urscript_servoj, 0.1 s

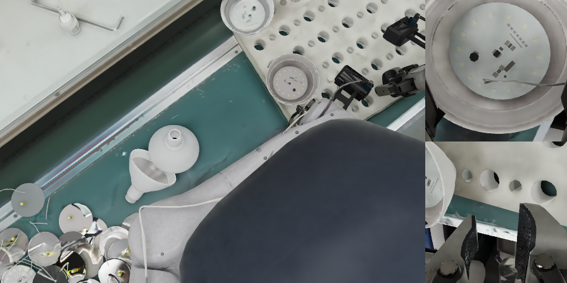R joints -3 36 -28 -118 8 -18 38, 174 -419 144, 35 43 -84, -3 -89 -46, 27. L joints 29 -117 7 -66 34 20 -68, 187 -280 107, 7 -28 -96, -97 -24 0, 86. Camera 190 25 1049, 13 -10 -99, -62 -78 0
servoj([-0.0535, 0.6322, -0.4855, -2.0548, 0.1336, -0.3123, 0.6659]) # right
rq_move(198) # right
servoj([0.5056, -2.0499, 0.1218, -1.1530, 0.5992, 0.3423, -1.1838]) # left
rq_move(73) # left

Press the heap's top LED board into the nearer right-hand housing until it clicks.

rq_move(197) # right
servoj([0.5003, -2.0481, 0.1174, -1.1610, 0.5993, 0.3440, -1.1913]) # left
rq_move(71) # left
